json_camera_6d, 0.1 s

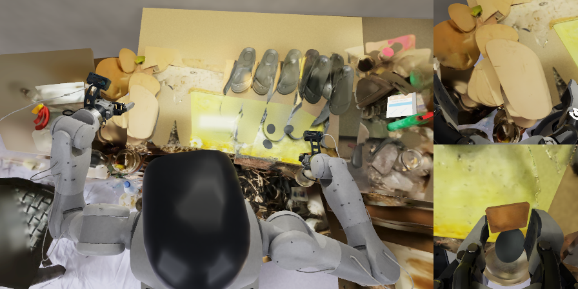R 392 53 1153, 3 -12 99, 100 6 -2, 44. L -361 -174 968, 26 -57 78, 94 34 -7, 126. Camera 1132, 0 -30 -95
{"right": {"position": [0.392, 0.053, 1.153], "rotation": [0.054, -0.991, -0.124, 0.998, 0.057, -0.018], "gripper": 0.044}, "left": {"position": [-0.361, -0.174, 0.968], "rotation": [0.226, -0.748, -0.624, 0.939, 0.338, -0.065], "gripper": 0.126}}

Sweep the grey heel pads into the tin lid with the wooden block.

{"right": {"position": [0.395, 0.071, 1.145], "rotation": [0.061, -0.990, -0.125, 0.998, 0.064, -0.020], "gripper": 0.028}, "left": {"position": [-0.361, -0.174, 0.968], "rotation": [0.226, -0.748, -0.624, 0.939, 0.338, -0.065], "gripper": 0.126}}
